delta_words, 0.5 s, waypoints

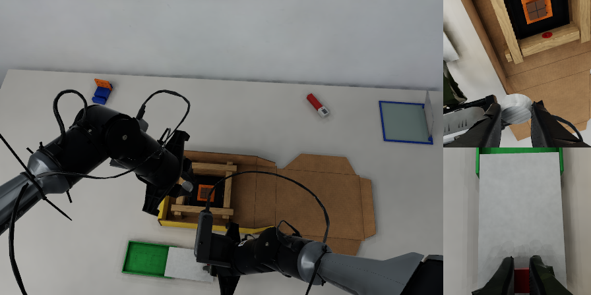R -24 786 134, -51 86 6, 11 0 99, 10. L -63 629 245, 39 92 2, 34 -16 93, 20. Camera 821, 0 89 46, 100 0 0

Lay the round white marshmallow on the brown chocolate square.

R left 1 up 1 tipaway 0 close 10 L right 25 down 55 away 45 tipnear 3 cw 10 tipleft 3 close 2
